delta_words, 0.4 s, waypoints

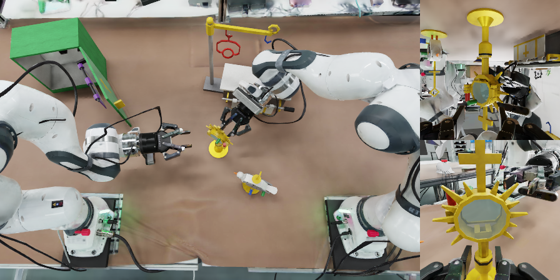R 31 928 337, -67 35 -65, -70 -1 71, 32. L -101 867 298, 98 11 14, -14 -1 99, 46. Camera 1051, -2 95 32, 100 2 0

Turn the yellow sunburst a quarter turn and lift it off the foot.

R right 4 up 1 away 3 ccw 1 close 1 L right 3 up 1 away 1 tipright 1 close 1
